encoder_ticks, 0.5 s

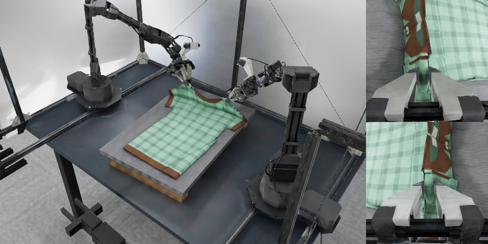R joints -54 9 21 55 64 -81, 209 -109 161, -38 65 -65, 92 18 -36, 12. L joints 45 2 28 -58 52 73, 190 93 166, -22 -71 -66, -94 -2 34, 12. Camera -827 -729 989, 60 50 -62, 64 -77 0
1428,2149,2291,2671,2780,1122,12,2565,2072,2368,1387,2635,2873,12

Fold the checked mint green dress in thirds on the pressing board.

1375,2280,2159,2686,2834,1239,0,2653,2188,2279,1354,2707,2805,0
